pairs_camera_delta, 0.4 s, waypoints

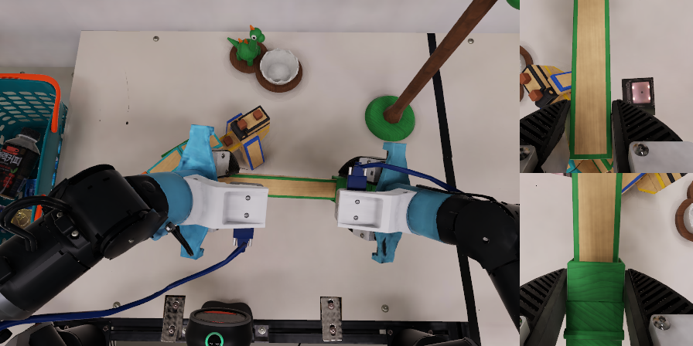R 138 27 579, -41 -12 90, 6 -99 -11, 40. L -46 16 535, 35 -7 94, -10 99 11, 31. Camera 690, 0 -28 -96

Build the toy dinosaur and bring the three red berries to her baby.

R: position x=+0 y=-3 z=-2 rotation rx=+0.5 ry=+0.1 rz=+0.1 grip=+17 | L: position x=+2 y=-1 z=-1 rotation rx=+0.0 ry=+0.4 rz=-0.2 grip=-31
